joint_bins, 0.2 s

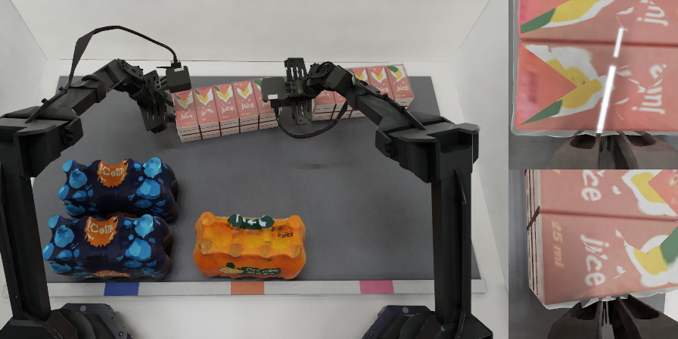R joints 12 49 -15 41 36 -122, 564 -68 54, 30 50 -81, 89 15 43, 0. L joints -3 45 -10 -31 52 94, 514 184 42, 8 -40 -91, -98 -20 0, 0. Camera 5 -2 852, 42 -1 -91, 0 -100 1

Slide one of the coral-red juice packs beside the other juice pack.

124 121 135 108 153 168 0 122 123 139 126 125 138 0
